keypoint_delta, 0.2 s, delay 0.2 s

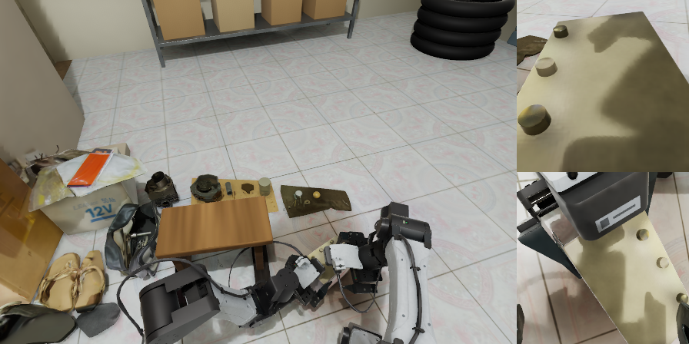R 198 680 307, -41 89 19, -6 -23 97, 98. L 146 775 337, 76 32 56, 58 5 -81, 89. Camera 877, -3 72 70, 100 4 0

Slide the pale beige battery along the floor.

R498508499500500497497501497 L446497500498497413580499428
